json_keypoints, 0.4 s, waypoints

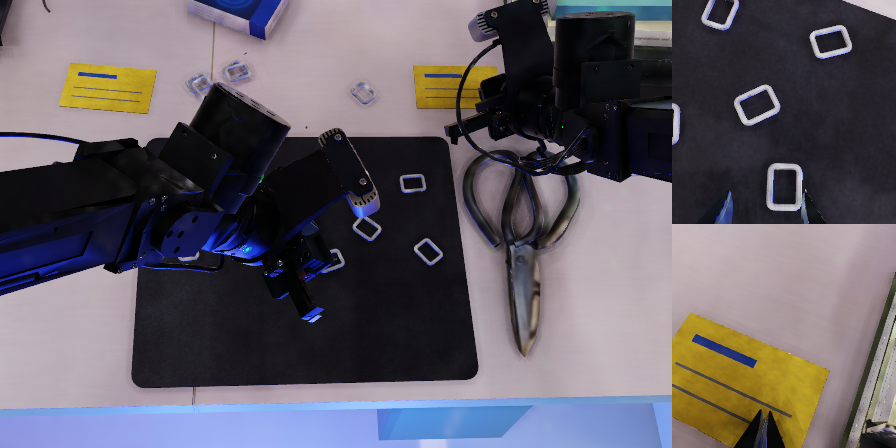R 507 -221 13, 67 27 -69, 38 -93 0, 0. L 329 -37 31, 21 -55 -81, -92 -38 2, 31. Camera 4 -7 703, 46 -7 -89, -4 -100 5
{"right": {"points": [427.2, -254.4, 95.9, 503.4, -212.2, 12.8, 511.0, -230.7, 12.7]}, "left": {"points": [303.8, 29.3, 127.8, 305.4, -46.9, 31.7, 352.8, -27.1, 30.5]}}

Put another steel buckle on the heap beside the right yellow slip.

{"right": {"points": [424.5, -253.7, 91.0, 497.7, -213.2, 4.4, 505.0, -231.8, 4.2]}, "left": {"points": [296.1, 30.7, 129.6, 300.8, -47.4, 35.2, 347.5, -27.4, 34.6]}}
